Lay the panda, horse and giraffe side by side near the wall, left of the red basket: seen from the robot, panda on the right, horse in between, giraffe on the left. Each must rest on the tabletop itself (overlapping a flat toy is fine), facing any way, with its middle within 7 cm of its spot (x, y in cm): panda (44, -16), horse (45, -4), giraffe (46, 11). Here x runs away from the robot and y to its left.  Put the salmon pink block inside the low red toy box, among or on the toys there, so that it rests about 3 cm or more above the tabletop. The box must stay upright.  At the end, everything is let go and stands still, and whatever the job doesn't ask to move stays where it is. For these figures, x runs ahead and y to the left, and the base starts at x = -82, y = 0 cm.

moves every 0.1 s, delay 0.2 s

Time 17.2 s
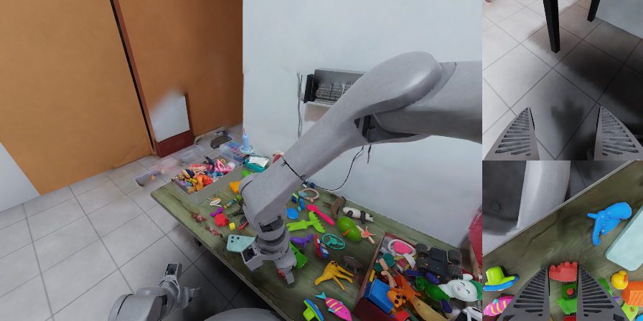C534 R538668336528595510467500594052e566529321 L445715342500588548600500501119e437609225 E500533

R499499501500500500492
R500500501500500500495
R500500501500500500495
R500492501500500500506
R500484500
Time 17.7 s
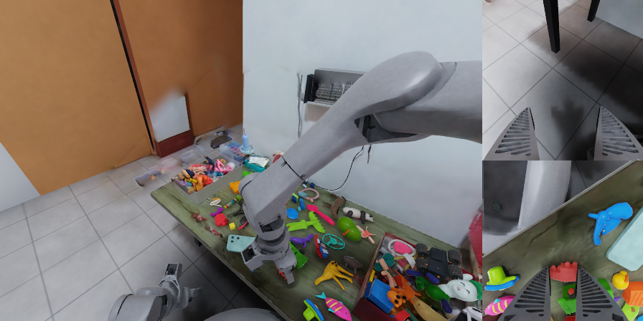C534 R538668335528595510467500595049e566528321 L445715342500588548600500501119e437609225 E500533

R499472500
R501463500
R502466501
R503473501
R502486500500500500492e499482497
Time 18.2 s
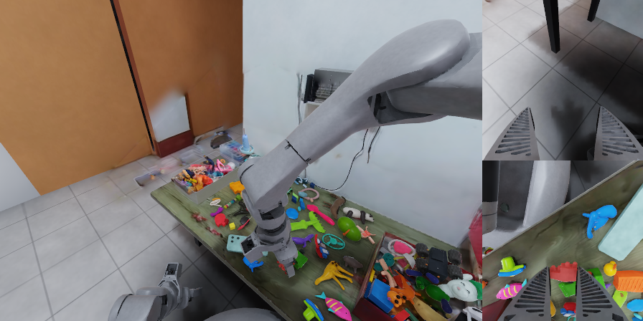C534 R537657335528596510467500594046e567521321 L445715342500588548600500501119e437609225 E500533

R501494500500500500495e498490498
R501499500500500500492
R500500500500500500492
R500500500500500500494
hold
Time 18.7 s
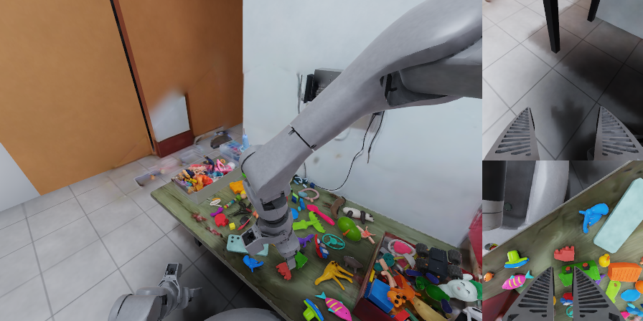C534 R537651336528596510467500595032e568514320 L445715342500588548600500501119e437609225 E500533

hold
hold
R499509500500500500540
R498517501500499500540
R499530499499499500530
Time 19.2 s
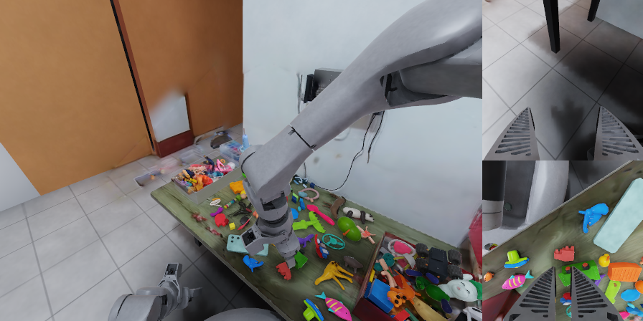C534 R537652336528596510467499595037e568515320 L445715342500588548600500501119e437609225 E500533

R500537499499499500512
R501532497499499500506
R501523497
R501515498
R501511498
